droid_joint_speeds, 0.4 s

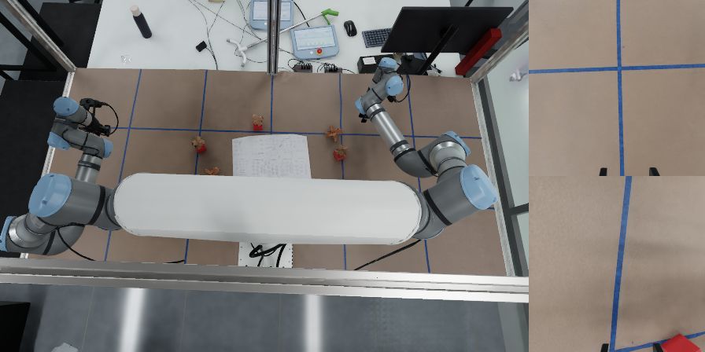R joints 68 -49 57 -112 147 89, 637 -493 121, -44 16 -88, -90 -10 43, 42. L joints -88 -80 -107 -94 -133 -7, 449 787 266, 10 4 -99, -5 -100 -4, 41. Camera -181 -4 1635, 30 1 -95, 3 -100 -1

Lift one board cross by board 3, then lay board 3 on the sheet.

[-0.10, 0.31, -0.30, -0.11, 0.12, 0.64, 0.53, 0.00, 0.00, 0.00, 0.00, 0.00, 0.00, 0.53]
